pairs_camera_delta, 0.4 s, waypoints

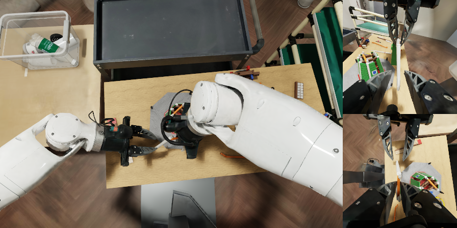R 27 72 590, -28 37 89, -3 -93 37, 6. L -59 92 625, 86 19 48, 5 89 -44, 28. Camera 861, 0 -24 -97

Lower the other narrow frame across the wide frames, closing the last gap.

R: position x=+0 y=+0 z=+0 grip=-6 | L: position x=-26 y=-5 z=-13 rotation rx=-0.1 ry=-0.1 rz=+0.2 grip=+1
